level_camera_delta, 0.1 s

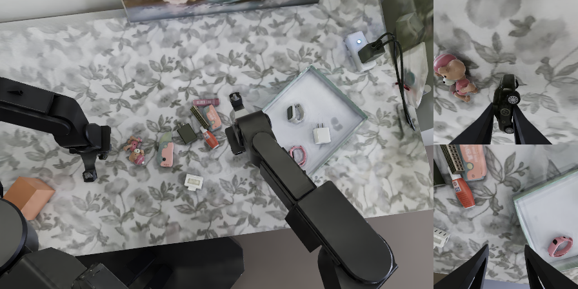R 76 838 155, 1 100 1, 94 -1 34, 45. L -316 879 151, 3 100 2, -100 3 -7, 23. Camera 947, 0 99 17, 100 0 0

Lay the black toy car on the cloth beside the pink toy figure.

R429512514499487500504 L493531498498499503493
